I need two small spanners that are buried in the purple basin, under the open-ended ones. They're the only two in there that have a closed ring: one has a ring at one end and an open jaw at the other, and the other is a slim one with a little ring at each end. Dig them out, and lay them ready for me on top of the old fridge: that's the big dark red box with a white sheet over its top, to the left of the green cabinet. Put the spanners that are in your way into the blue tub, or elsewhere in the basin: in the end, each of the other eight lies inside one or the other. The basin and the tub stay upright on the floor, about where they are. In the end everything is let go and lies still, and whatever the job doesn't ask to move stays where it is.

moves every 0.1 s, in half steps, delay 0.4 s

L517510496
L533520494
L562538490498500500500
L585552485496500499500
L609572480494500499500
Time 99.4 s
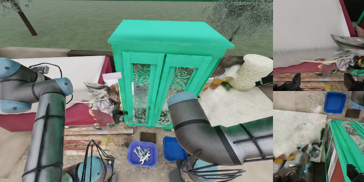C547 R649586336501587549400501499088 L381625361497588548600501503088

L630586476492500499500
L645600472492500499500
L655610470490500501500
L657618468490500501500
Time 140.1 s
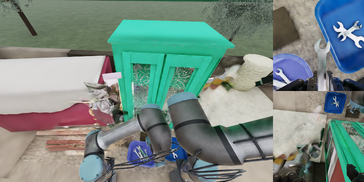C547 R649586336501587549400501499088 L569801323503599484581488443022

L651566517496508499490
L620586507
L593602500
L561606496
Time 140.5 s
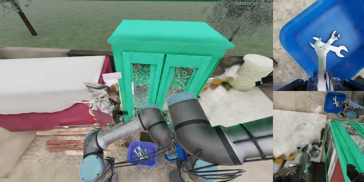C547 R649586336501587549400501499088 L591805328502597476571482432022

L537606493
L519590490
L507576491
L503552492500500502514
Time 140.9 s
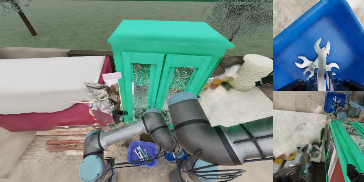C547 R649586336501587549400501499088 L603815328502597476570482431022

L501534494500500500513
L501520496500500500513
L498512498500500500513
L498508498500500500508
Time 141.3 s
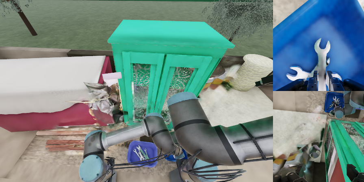C547 R649586336501587549400501499088 L605824328501597476570482431022

L498506498
L498504498
hold
hold
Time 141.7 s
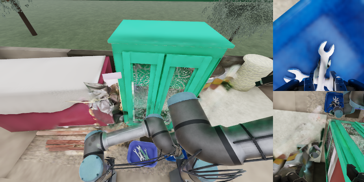C547 R649586336501587549400501499088 L605826327502597476570482431036

hold
hold
hold
hold
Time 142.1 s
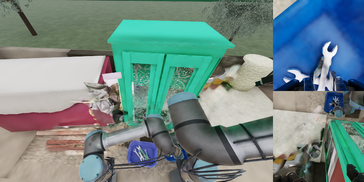C547 R649586336501587549400501499088 L605826327501597476570482431036

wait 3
L499480506
L499462510
L492432517
L485408522
L463400521
L443398519
L408412510
L381426501
L352442493502486500500
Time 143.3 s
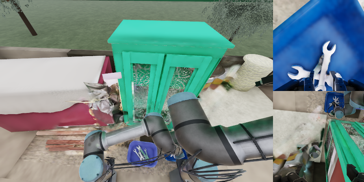C547 R649586336501587549400501499088 L603817329501597476570482431036

L330452488504472499500
L316460485508454499500
L309466483510438499500
L304472485512426500500
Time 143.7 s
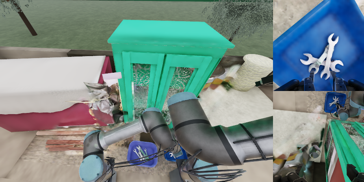C547 R649586336501587549400501499088 L589808330501597476571482432036

L302476487514418500500
L302484489516410502500
L300488488516406502500
L300494490516406504500
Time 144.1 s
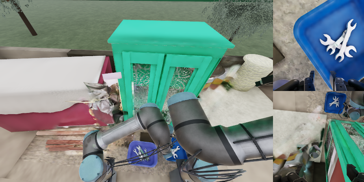C547 R649586336501587549400501499088 L567804328507598481585484450036

L299496492516406504500
L306504491513412506500
L313508492511420507500
L336514493509432507500
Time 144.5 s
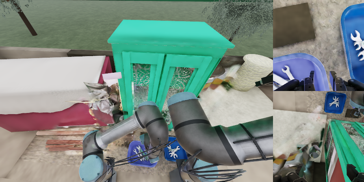C547 R649586336501587549400501499088 L543803326511599491598488485036

L354520493507444505500
L384524495505458505500
L406526496504468502500
L438520498502480502500
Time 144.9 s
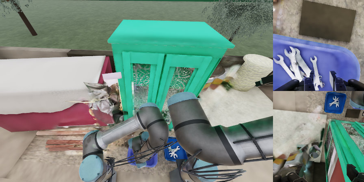C547 R649586336501587549400501499088 L523804325510599499598490515036

L460514499502488502500
L478508499500494502500
L488504498
L494502499
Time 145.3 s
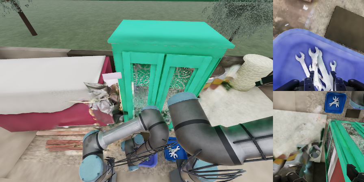C547 R649586336501587549400501499088 L509807325509600502595491531036

L496500499
hold
hold
hold
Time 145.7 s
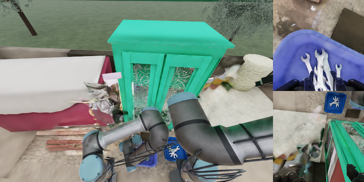C547 R649586336501587549400501499088 L507808325508600503594491534036

hold
hold
hold
L499514510504508499512
L496526518506514499512
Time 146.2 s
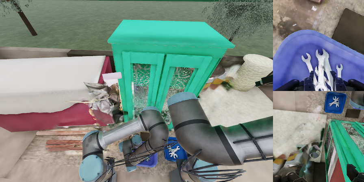C547 R649586336501587549400501499088 L506808324508600503594492534036

L494544530513528496512
L493558539517540496512
L493568541519546494500
L493574541519550494500
L495574536515538496500
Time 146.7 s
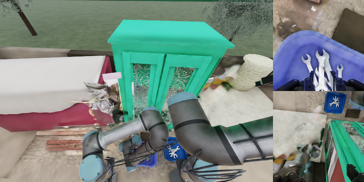C547 R649586336501587549400501499088 L506810326508600504595491528047

L498572530510526497500
L501564524506514497500
L502556518504508499500
L502544512
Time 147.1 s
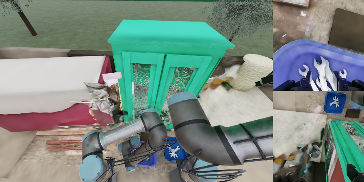C547 R649586336501587549400501499088 L505818330512599509599487511047

L503534508
L503524506
L503516504
L502510502500500500460
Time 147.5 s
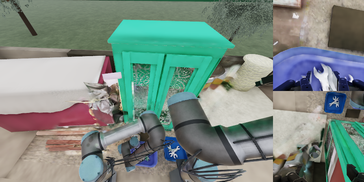C547 R649586336501587549400501499088 L505826333513599511599487504047

L502506502500500500460
L500504500500500500460
hold
L500502500500500500465
